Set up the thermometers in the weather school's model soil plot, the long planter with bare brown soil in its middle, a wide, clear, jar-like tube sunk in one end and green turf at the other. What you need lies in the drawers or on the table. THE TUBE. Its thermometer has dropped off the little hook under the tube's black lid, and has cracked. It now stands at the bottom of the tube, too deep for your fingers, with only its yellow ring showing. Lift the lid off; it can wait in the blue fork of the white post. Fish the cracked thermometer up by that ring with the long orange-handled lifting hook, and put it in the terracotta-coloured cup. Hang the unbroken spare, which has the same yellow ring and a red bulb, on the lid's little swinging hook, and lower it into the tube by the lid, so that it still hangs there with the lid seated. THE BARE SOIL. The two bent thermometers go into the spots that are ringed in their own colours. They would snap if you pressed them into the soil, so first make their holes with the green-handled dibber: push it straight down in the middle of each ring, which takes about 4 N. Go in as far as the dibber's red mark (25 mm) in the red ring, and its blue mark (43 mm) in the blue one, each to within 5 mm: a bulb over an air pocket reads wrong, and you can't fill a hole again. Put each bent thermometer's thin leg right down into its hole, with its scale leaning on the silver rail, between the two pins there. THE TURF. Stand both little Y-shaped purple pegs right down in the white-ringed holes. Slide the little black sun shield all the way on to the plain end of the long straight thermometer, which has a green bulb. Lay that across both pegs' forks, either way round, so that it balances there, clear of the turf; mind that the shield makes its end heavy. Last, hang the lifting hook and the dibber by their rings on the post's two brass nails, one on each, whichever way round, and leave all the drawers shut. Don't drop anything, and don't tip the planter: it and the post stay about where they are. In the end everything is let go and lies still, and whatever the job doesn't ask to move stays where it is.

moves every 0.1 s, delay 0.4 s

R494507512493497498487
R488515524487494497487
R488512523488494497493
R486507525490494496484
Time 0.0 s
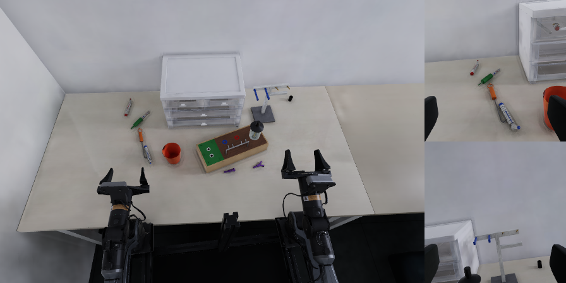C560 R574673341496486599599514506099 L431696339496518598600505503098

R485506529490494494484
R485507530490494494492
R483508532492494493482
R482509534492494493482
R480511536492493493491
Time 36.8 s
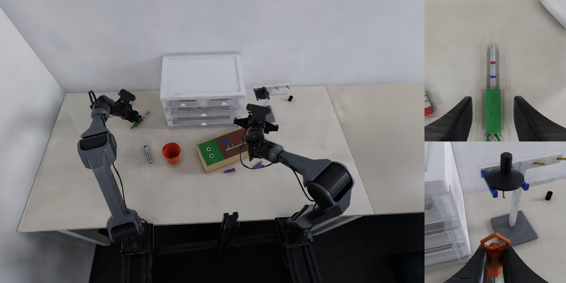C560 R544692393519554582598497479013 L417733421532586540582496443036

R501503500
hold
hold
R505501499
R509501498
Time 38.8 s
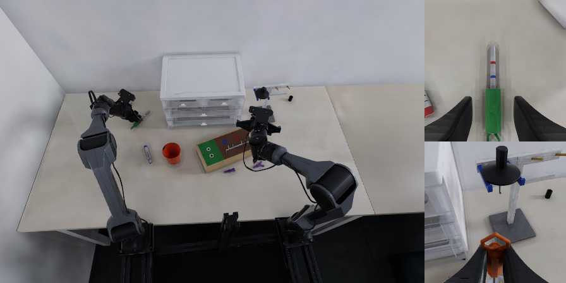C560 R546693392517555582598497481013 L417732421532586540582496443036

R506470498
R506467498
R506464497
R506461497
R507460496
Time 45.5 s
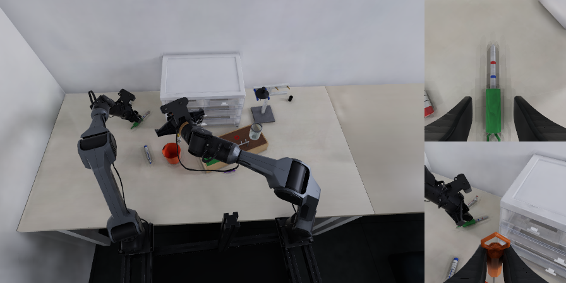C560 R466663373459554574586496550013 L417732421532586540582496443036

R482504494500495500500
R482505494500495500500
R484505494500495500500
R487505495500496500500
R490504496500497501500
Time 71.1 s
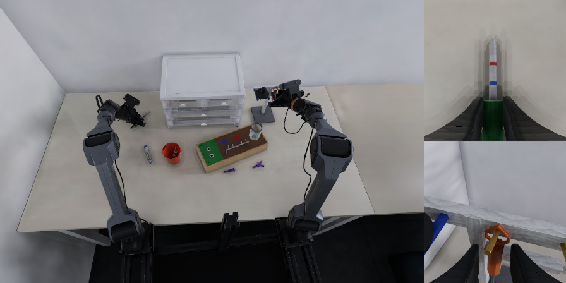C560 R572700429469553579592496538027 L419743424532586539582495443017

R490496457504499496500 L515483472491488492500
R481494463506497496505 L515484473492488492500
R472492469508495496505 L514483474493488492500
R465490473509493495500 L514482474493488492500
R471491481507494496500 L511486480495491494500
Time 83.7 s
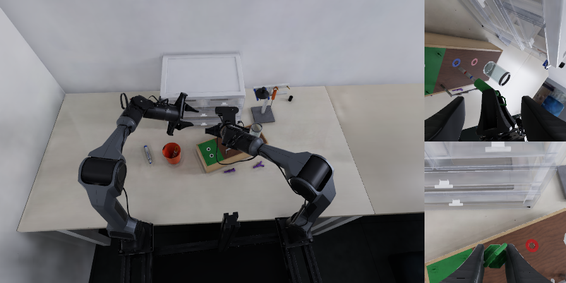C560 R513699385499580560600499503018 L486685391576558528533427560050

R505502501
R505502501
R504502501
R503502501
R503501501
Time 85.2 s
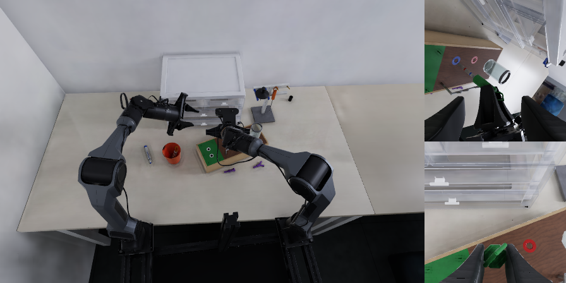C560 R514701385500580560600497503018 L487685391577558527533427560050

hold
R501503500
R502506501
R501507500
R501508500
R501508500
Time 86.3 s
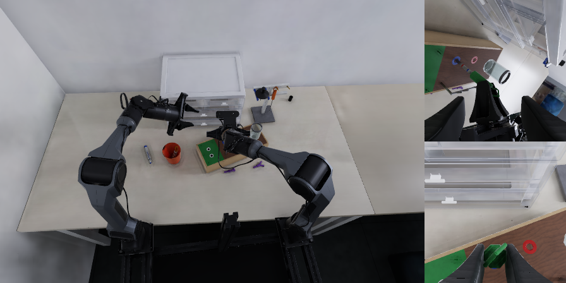C560 R515704385500579562600497503018 L487685391577558527533427560050

R501507498
R501507498
R501507498
R501507498
R501506498
R501505498
R501505498
R501504498
R501504498
R501504498
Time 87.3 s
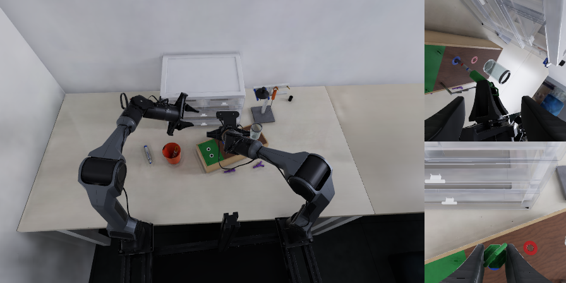C560 R515705385500578562600497504018 L487685390577558527533427560050

R501504499
R501504499
R501504499
R501504499
R501504498
R501503499
R501503499
R501503499
R501503499
R501503499
R501503499
R501503499
R501502499
R501502499
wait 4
R501501500
R500503500
R500505500
R500507500
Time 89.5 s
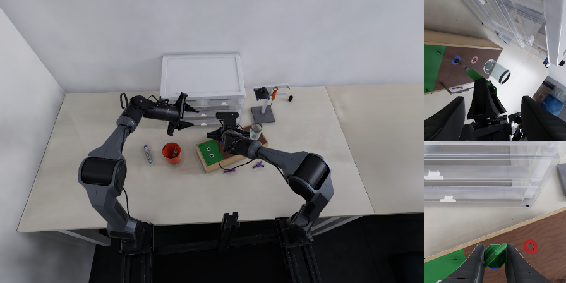C560 R515706385500579562600497504018 L487685390577558527533427560050

R500507500
R500507501
R500507501
R500507501
R500507501
R500507501
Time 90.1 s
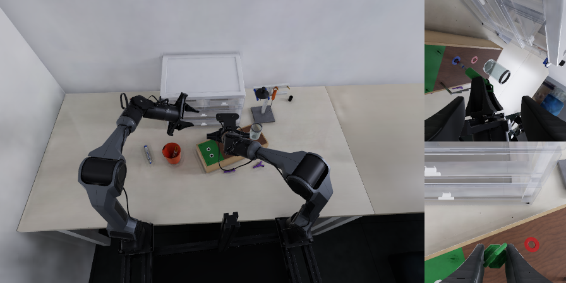C560 R515708385500579561600497503018 L487685390577558527533427560050

R500505501
R500502501
R500502501
R500502501
R500502501
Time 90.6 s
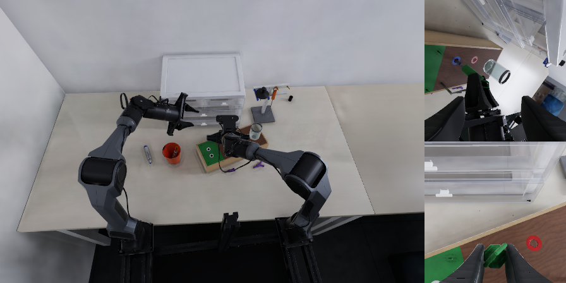C560 R515711385500579561600497503018 L487685390577558527533427560050

R500502501
R500502501
R500502501
R499502501
R499502501
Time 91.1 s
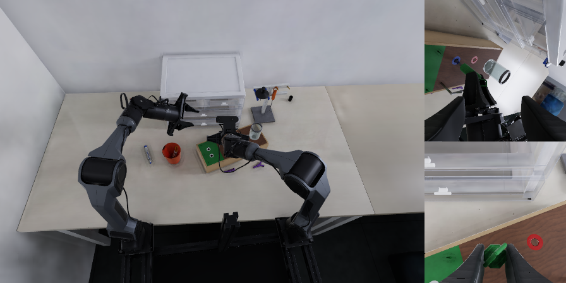C560 R515712385500579561600498503018 L487685390577558527533427560050

R499502501
R499502501
hold
hold
hold
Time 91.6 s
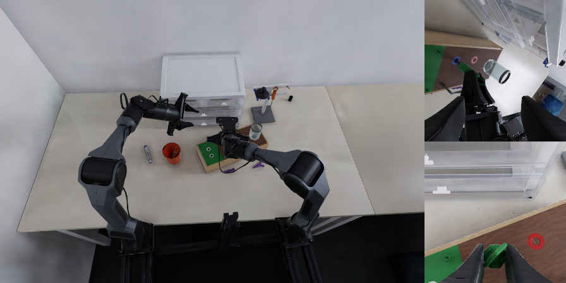C560 R515714385500579561600498502018 L487685390577558527533427560050

R499498501
R499498501
R499498501
R499498501
R499498501
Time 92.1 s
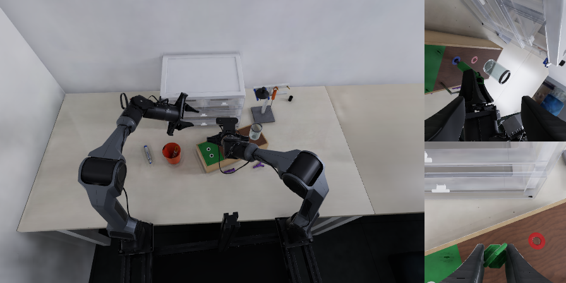C560 R515714385500579561600497503018 L487685390577558527533427560050

R499498501
R499498501
R499498501
R499498501
R500498501
R499498501
hold
R500496501
R501493502502500500500
R500493502
R500494501
R501494501
R501494502
R501494502
R501494502
R501494502
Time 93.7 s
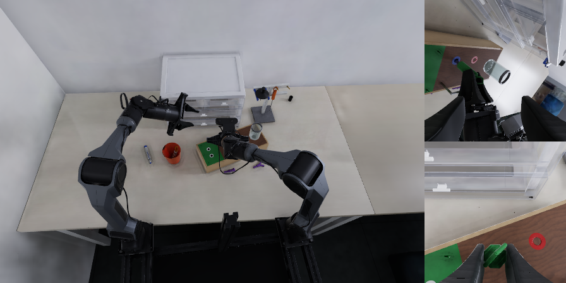C560 R515715385500579561600497504018 L487685390577558527533427560050

R501494502
R501494502
R501494502
R501495501
R501495501
R501492501
R501490501
R501484501500501500500
R500478501
R501470501
R501465501
R501462501
R501461501
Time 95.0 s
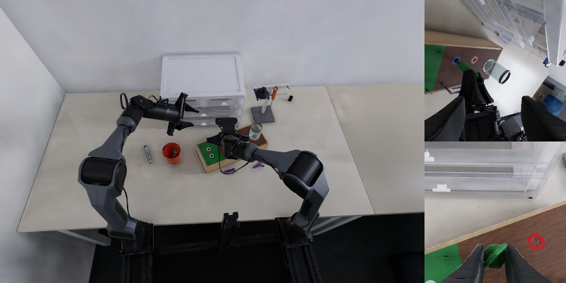C560 R515714385501579561600496504018 L487685390577558527533427560050

R501471501
R501481501
R500488501
R500490501
R499490502
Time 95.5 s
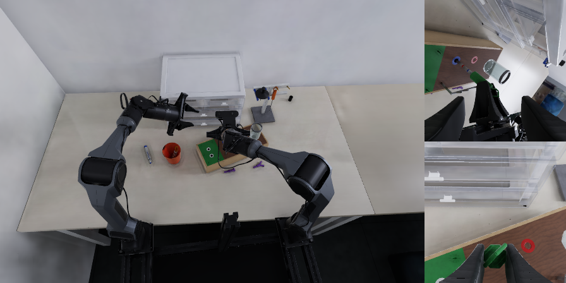C560 R515703385502579561600495504018 L487685390577558527533427560050

R499490502
R499490502
R499490502
R499490502
R499490502
R499491502
R500494501
R500497500
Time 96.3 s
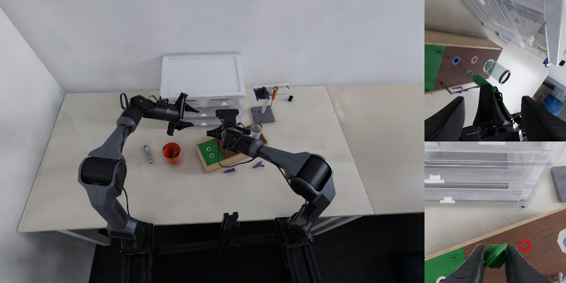C560 R515702385502579561600495504018 L487685390577558527533427560050

hold
hold
hold
R514485506502499502500
R529470512505499505500
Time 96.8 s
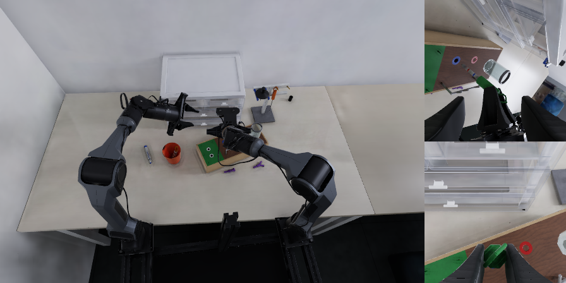C560 R515699385501579561600496503018 L487685390577558527533427560050

R531481512503499503500
R522500508500499501500
R512515504497498498500
R507518503497498498500
R505517503497498498500
R503516503498498499500
R503516502497498499500
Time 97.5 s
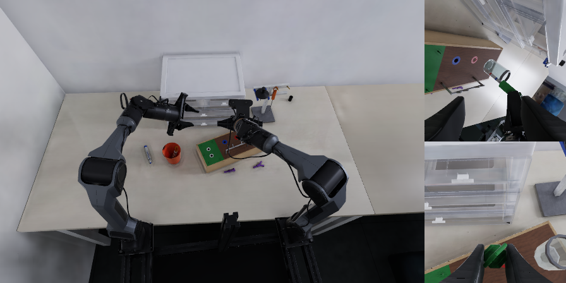C560 R525693389500577564600499502018 L487685390577558527533427560050

R502516502497498499500
R502516502497499499500
R502515502
R501513501
R499510500
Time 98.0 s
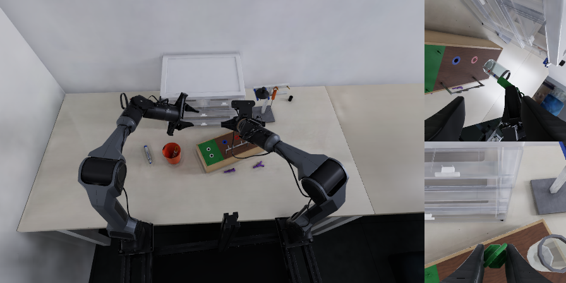C560 R528696390501578562600497502018 L487685390577558527533427560050

R498509500
R497508500
R497508500
R497508500
R498508500
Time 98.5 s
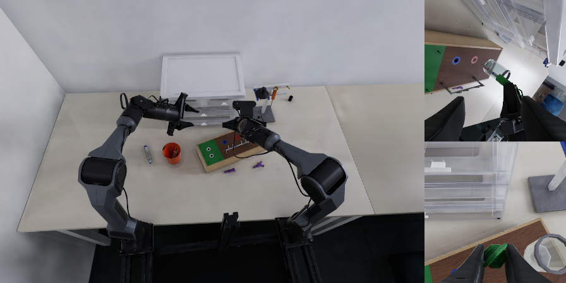C560 R530698391501579561600497502018 L487685390577558527533427560050

R497508500
R498507500
R498506500
R498505500
R499505500
R499505500
R499505500
R498505500
R499505500
R499505500
R498505500
R498505500
R498508500
R498511500499498499500
R497513499
R498511500
R498507500
R498505501
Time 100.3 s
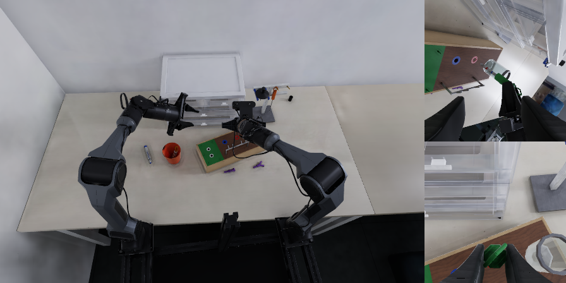C560 R529699391501580560600497503018 L487685390577558527533427560050

R498504501
R498504500
R498504500
R498504500
R498504500
R498504500
R498504500
R498503500
R499502500
hold
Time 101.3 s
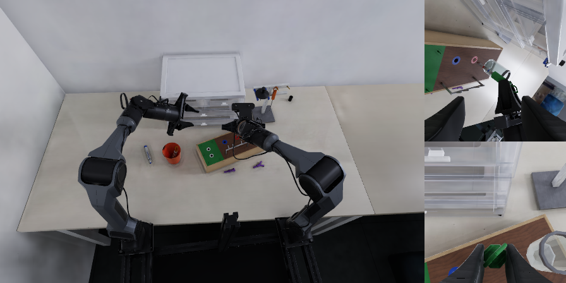C560 R529701391501580560600496503018 L487685390577558527533427560050

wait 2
R498503500
R498506500
R499508499
R499508499
R499507499
R499508499
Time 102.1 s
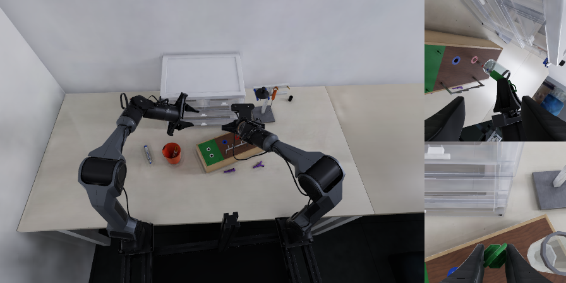C560 R529703391501580560600496504018 L487685390577558527533427560050

R499508498
R500507498
R500507498
R500507498
R500507498
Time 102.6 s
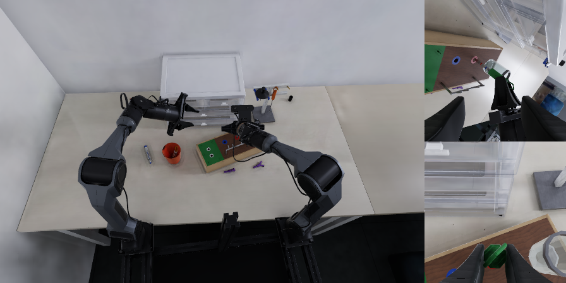C560 R529704391501579561600496504018 L487685390577558527533427560050

R500507498
R500507498
R500507498
R500507498
R500507498
R500506498
R500506498
R500505498
R500505498
R500505498
R500505498
R500504498
R500504498
R500504498
R500504498
R500504498
R500504498
R500504498
R501503498
R501503499
R501502499
hold
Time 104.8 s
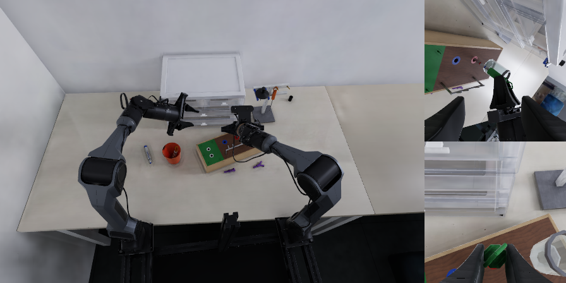C560 R529705391500579561600496504018 L487685390577558527533427560050

hold
hold
hold
R501502499
R501505499
